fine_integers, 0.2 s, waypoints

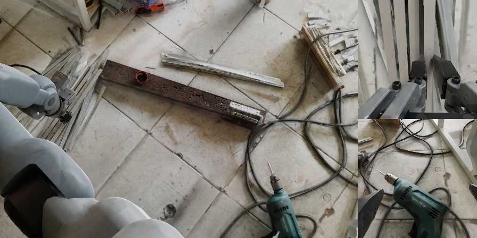R 301 -205 229, 80 14 -58, 16 -99 -3, 101. L 97 538 44, 0 0 -100, 24 -97 0, 11. Camera 110 35 1441, 17 17 -97, 70 -71 0
30085,-20531,22925,-27013,-1972,-13929,10140,9722,53759,4414,31181,3752,-35,1115

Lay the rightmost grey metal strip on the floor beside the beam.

30085,-20531,22925,-27013,-1972,-13929,10140,9648,53821,8071,31188,3755,-47,424
